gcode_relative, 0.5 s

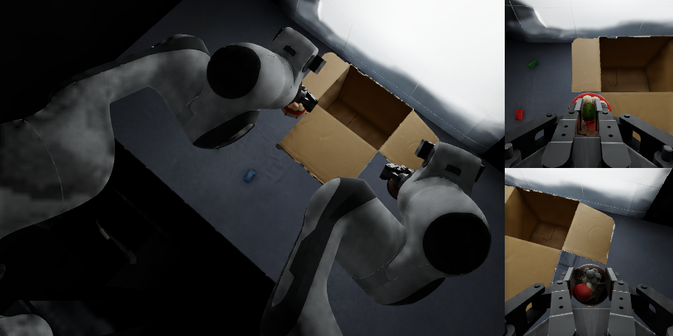R 780 -156 283, 52 14 -84, 26 -97 0, 36. L 786 125 271, 53 -1 -85, -2 -100 0, 13. Camera 420 -74 998, 23 21 -95, 66 -75 0

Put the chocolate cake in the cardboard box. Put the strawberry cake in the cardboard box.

T1 G91 G1 X0.3 Y0.3 Z-0.5 A0.0 B0.0 C0.0 S0.1
T2 G91 G1 X-0.1 Y-0.6 Z0.3 A0.0 B0.2 C0.2 S0.0
